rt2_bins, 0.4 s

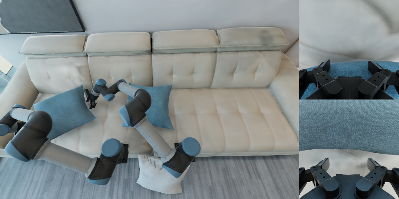R 421 571 460, -32 60 -74, 87 49 3, 85. L 220 911 477, 37 -58 -73, 85 52 2, 85. Camera -186 -12 1516, 53 2 -85, -1 -100 -3

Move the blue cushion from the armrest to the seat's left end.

0 128 129 125 128 128 128 1 128 129 125 128 128 128 0
